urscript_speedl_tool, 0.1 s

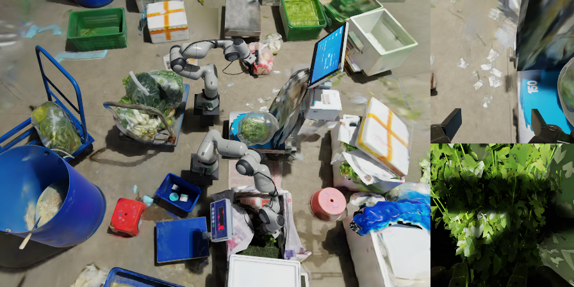R 331 2207 370, -32 95 -7, -1 -8 -100, 45. L 323 1756 1548, 43 90 1, -4 3 -100, 88. Camera 2413, 1 89 45, 100 -1 0

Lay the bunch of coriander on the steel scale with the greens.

speedl(in_tool([0.018, -0.046, -0.079, 0.11, 0.49, -0.10]), a=5) # right
rq_move(240) # right
speedl(in_tool([0.000, 0.000, 0.000, 0.00, 0.00, 0.00]), a=5) # left
rq_move(0) # left
